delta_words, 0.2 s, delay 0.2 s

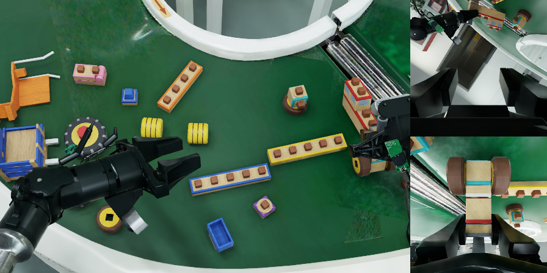R 326 936 458, -12 76 63, -98 0 -20, 31. L -27 787 350, 88 25 41, -48 54 69, 50. Camera 1019, 0 90 43, 100 0 0

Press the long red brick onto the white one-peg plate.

R left 3 down 7 near 2 tipaway 0 close 31 L right 0 tipaway 0 open 1
